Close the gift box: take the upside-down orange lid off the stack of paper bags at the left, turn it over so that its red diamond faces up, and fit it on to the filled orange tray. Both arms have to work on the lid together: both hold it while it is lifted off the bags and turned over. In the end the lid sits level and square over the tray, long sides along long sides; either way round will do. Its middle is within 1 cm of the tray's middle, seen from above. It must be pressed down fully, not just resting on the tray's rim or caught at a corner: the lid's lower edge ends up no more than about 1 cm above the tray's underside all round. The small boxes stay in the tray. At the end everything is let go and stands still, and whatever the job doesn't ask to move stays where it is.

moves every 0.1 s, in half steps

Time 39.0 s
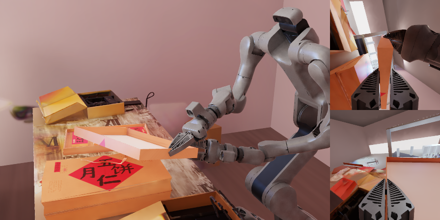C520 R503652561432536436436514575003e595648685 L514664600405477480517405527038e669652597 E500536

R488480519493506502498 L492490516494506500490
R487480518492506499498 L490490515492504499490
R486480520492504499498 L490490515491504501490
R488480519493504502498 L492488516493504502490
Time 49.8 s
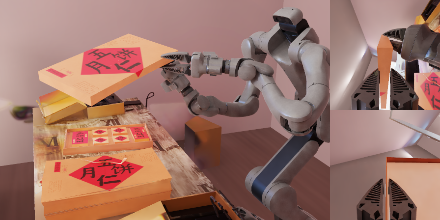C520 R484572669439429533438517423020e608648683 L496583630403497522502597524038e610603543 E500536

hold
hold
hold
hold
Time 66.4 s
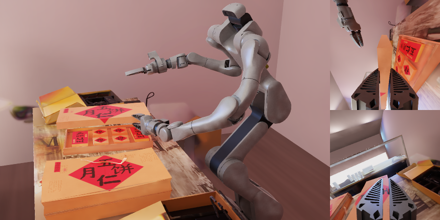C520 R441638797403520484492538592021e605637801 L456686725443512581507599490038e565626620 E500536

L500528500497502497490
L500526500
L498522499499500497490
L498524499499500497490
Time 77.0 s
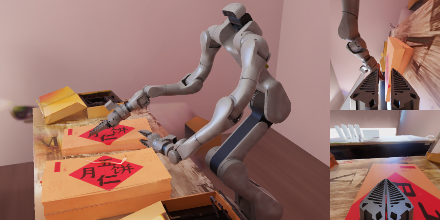C520 R396708731418554482479500598000e545651772 L466702712442508581515599500045e562628624 E500536

L506482485
L505484487
L503484491
L503484491
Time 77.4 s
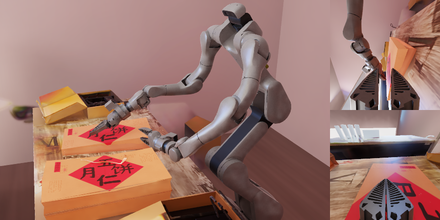C520 R396708731418554482479500598000e545651772 L467698710442508581515599500045e565626619 E500536

L503486491
L503488492
L501490492
L501492492
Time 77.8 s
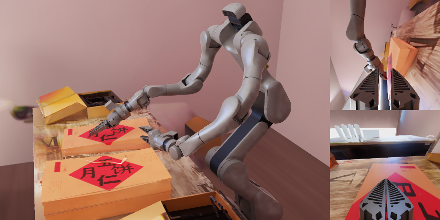C520 R396708731418554482479500598000e545651772 L467696709442508581515599500045e567625616 E500536

L502492494
L501490496
L502492494
L502494494
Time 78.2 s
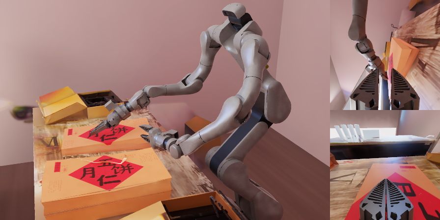C520 R396708731418554482479500598000e545651772 L468694708442508581515599500045e568624615 E500536

L502496494
L500496496
L500496496
L500496496
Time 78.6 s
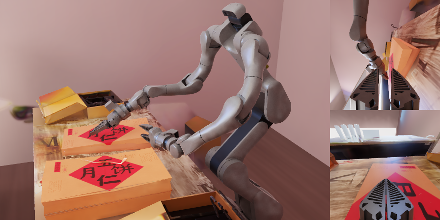C520 R396708731418554482479500598000e545651772 L468693708442508581515599500045e569624614 E500536

L500496496
L501496496
L501496496
L500496496
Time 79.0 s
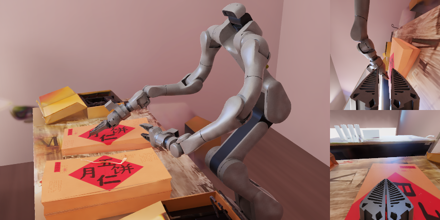C520 R396708731418554482479500598000e545651772 L468692707442508581515599500045e569623613 E500536

L500496496
L499496497
L501496498
L501496496
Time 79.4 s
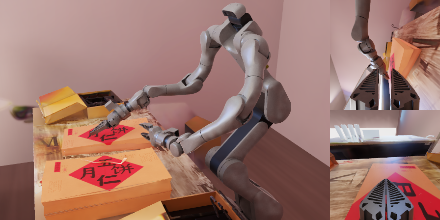C520 R396708731418554482479500598000e545651772 L468691707442508581515599500045e570623613 E500536

L500498496
hold
hold
hold
hold
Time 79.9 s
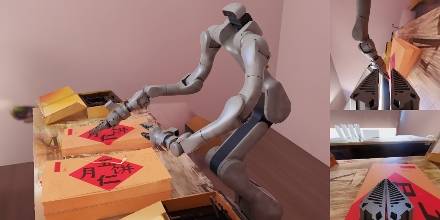C520 R396708731418554482479500598000e545651772 L468690707442508581515599501045e570623612 E500536

hold
hold
hold
hold
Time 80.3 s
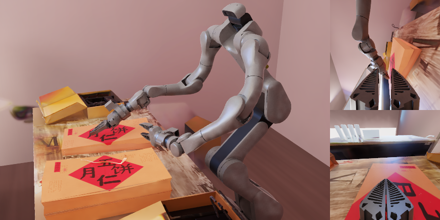C520 R396708731418554482479500598000e545651772 L468691707442508581515599501045e570623612 E500536

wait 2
L498496506503498499500e506504500
L494484523511492498500e512516507
L486468548523482496500e521530518
L484460567533474491500e530544528
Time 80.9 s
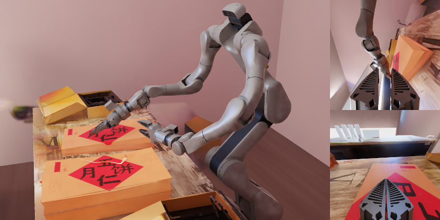C520 R396708731418554482479500598000e545651772 L465686711435501576517598513045e573627615 E500536

L485462569540468483500e539556538
L489472564546464474500e550564549
L496492556550460463500e561566555
L514522550552458451500e569564562
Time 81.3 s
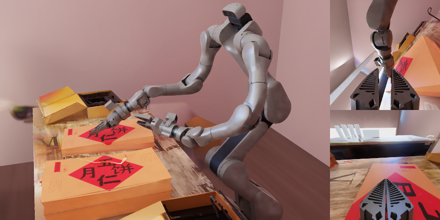C520 R396708731418554482479500598000e545651772 L461683721416496554527583548045e582638624 E500536

L536550552551462442500e576560565
L559570558549468437500e580552566
L585582570546474434500e580544566
L602580581544480433500e580534562
